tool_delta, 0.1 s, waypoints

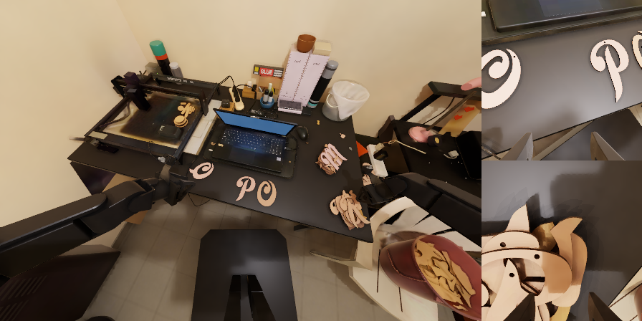R 512 586 160, -8 100 -2, 98 8 19, 34. L -177 462 181, 50 71 50, 82 -20 -53, 38. Base. Camera 644, 1 86 50, 100 -1 0

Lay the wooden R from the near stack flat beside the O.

R500501508500500500501 L497444450499518497501 B500500500
